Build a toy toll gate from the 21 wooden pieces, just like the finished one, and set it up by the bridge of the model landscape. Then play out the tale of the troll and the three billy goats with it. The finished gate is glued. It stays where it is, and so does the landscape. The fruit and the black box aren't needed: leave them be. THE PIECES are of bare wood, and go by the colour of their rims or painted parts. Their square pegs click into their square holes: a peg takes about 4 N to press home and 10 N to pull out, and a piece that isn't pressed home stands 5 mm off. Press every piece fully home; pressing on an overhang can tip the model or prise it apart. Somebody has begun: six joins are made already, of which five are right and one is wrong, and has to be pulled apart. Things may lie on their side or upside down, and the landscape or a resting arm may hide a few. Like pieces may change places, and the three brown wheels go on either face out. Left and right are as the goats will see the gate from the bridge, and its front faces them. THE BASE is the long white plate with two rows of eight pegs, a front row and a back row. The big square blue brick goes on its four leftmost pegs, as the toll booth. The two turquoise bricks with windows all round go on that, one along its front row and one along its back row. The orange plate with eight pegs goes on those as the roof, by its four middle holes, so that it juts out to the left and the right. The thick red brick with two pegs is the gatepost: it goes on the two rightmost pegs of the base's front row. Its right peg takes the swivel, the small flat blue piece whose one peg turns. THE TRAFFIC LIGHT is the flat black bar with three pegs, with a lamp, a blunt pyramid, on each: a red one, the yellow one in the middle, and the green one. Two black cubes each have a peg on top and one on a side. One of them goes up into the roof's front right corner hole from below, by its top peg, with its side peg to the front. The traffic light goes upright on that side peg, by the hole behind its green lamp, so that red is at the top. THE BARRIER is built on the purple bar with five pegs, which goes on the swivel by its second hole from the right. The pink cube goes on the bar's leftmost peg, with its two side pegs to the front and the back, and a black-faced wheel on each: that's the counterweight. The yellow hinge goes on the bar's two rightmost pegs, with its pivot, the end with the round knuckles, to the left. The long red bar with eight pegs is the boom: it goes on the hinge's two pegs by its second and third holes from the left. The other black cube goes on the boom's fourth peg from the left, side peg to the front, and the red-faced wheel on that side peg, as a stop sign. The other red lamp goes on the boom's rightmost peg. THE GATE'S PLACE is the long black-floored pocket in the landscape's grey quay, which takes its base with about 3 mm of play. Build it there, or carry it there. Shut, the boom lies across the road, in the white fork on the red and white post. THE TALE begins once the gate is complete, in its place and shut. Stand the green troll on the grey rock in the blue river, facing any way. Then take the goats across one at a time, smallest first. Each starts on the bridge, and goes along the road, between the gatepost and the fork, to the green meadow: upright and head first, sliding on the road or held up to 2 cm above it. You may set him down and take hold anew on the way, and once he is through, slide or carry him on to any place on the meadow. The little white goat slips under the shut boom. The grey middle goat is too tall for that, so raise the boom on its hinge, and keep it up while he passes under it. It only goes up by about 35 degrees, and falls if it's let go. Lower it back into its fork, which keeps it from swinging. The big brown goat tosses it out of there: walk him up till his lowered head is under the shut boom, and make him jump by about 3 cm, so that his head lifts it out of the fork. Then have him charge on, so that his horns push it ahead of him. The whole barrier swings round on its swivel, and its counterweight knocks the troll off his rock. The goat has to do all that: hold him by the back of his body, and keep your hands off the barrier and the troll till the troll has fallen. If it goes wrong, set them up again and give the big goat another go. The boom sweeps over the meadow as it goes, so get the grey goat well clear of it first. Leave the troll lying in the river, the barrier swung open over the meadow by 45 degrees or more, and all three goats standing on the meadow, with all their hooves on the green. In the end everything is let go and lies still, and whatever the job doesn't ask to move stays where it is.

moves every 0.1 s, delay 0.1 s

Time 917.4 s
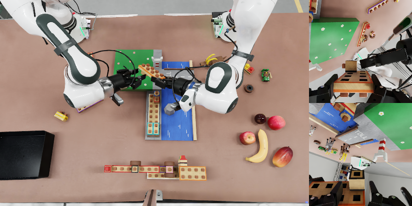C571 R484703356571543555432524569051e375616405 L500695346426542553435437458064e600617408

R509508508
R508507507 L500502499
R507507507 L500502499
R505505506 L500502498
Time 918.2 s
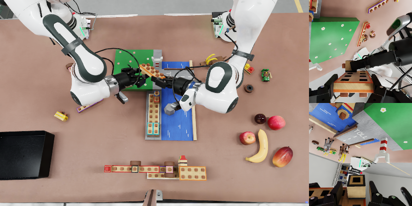C571 R489705359571543555432523570051e377616404 L500695346426542553435437458064e600617408

R502504503
R501503502
R501502502
R501502502
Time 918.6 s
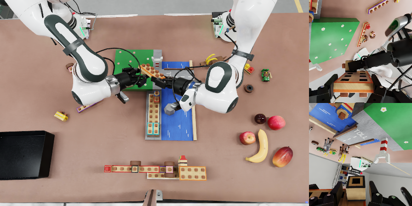C571 R489706359572543555432523570051e377616404 L500695346426542552435437458064e600617408

R500501502
hold
hold
hold
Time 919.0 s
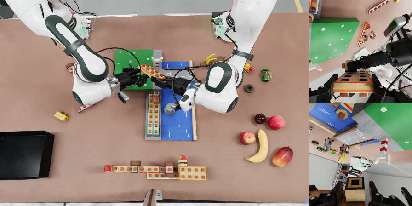C571 R490707360572543555433523570051e377616404 L500695346426542552435437458064e600617408

hold
R499499500500500500460
R499499500500500500460
R499499500500500500460
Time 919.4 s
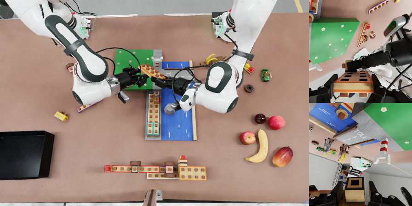C571 R490707360572543555433524570042e377616404 L500695346426542552435437458064e600617408

R499499500500500500467
R499499500500499500468
R499499500500499500468
R499499500500499500468
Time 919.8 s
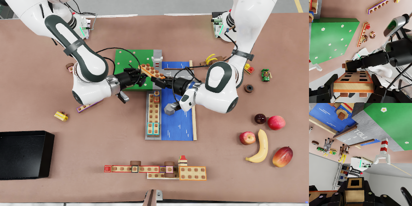C571 R490707360572543555433524570032e377616404 L500695346426542552435437458064e600617408

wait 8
L501501500500500500516
L501501500500500500516
L501501501500500500516
L501501501500500500512
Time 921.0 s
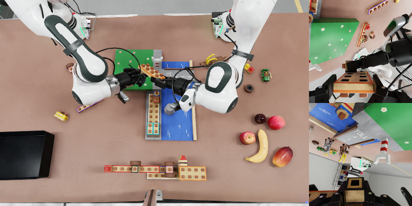C571 R490706360572542555432524570032e377616404 L500695346426542552435437458080e599617408

hold
R500502499
R500502500
hold
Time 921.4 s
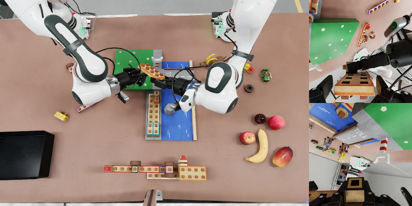C571 R489706360571542556432524569032e377616404 L500695346426542552435437458081e599617408

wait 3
L506497497
L511494493
L516491490
L520488489
L525488491
L528490494500501499500
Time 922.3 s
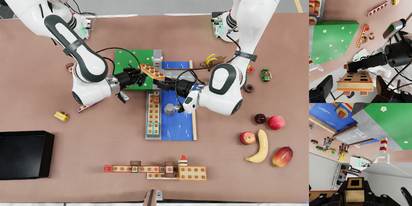C571 R489706360571543556432524569032e377616404 L503694342425542551435437457081e601617407

L537496501500501497500
L545501508500502495500
L542502512500502494500
L545505518500501494500
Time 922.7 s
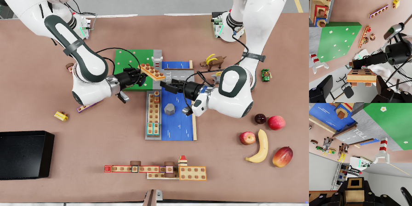C571 R489706360571542556432524569032e377616404 L512694340425543551435439456081e603616407

L547507523500501493500
L550509527500501493500
L541506524500501494500
L542507525499501495480
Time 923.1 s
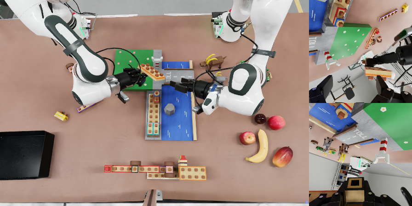C571 R489706360571543556432524569032e377616404 L523696342428547551431444454081e606612410

L544509527499501494480
L548512528499501493480
L540509525498501495500
L541509524498501494500
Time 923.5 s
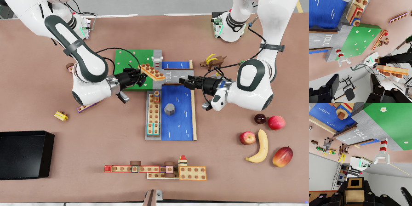C571 R489706360572543555432524570032e377616404 L534699347430550551429449452061e609609414

L542511525498501493500
L546514526497500492500
L538511522497500494500
L539511523497500494500
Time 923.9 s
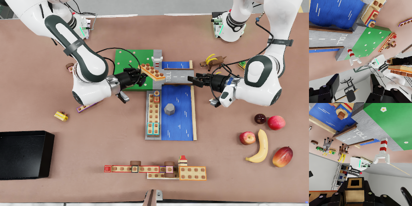C571 R490706360571543555432524569032e377616404 L545703351433554551426454450060e612606418

L542512525497500493500
L546514526497500492500
L538510523497500493500
L539509523497500493500
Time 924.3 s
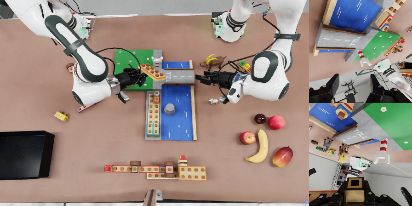C571 R490706360571543555432524569032e377616404 L556707356435558550424460449060e615603422

L541510524497500493500
L546513525498500491500
L538510522498500493500
L539509522498499493500
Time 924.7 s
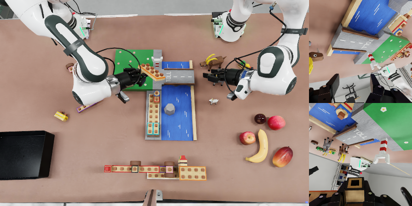C571 R490706360571543555432524569032e377616404 L568711361439563548422466447060e618600426

L540510523498499492500
L545512525498499491500
L536508522498499492500
L537508523498498492500
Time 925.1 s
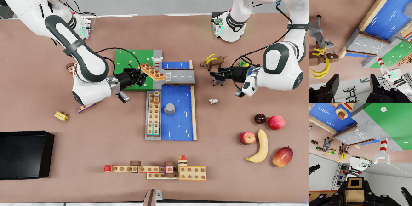C571 R490706360571543555432524569032e377616404 L577715364442566547422470446060e621599429

L539509523498498491500
L544511525498498490500
L536507522498498492500
L537507522498498492500
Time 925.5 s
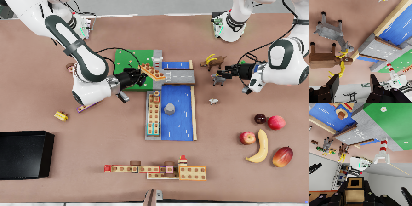C571 R490706360571543555432524569032e377616404 L588719369446570546421476444060e623597433

L539508523499498491500
L544510524499497490500
L536507521499498492500
L536507521498498492500
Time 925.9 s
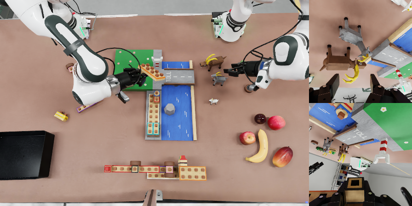C571 R490706360571543555432524569032e377616404 L598722373449574545421481441060e626596436

L538508522498498492500
L543510523498497491500
L535507520498498492500
L536507521498498492500
